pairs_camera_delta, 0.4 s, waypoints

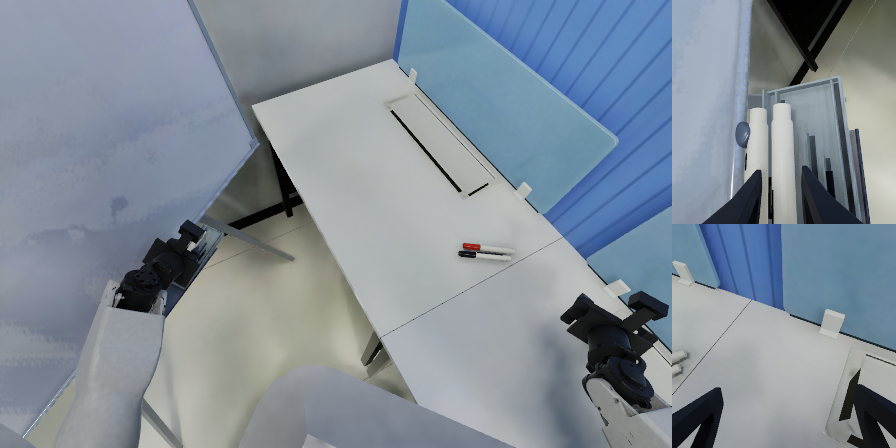R 534 173 663, 53 -36 77, 79 52 -31, 81. L -343 56 779, 3 -31 95, 81 57 16, 24. Base. Head 22 60. Camera 817, 0 -49 -87

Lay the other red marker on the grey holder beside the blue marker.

R: position x=+0 y=+0 z=+0 rotation rx=+0.0 ry=+0.1 rz=+0.0 grip=+1 | L: position x=+0 y=-2 z=-2 rotation rx=+0.1 ry=-0.1 rz=-0.1 grip=+8 | base forward=+0 left=+0 turn_left=+0.0
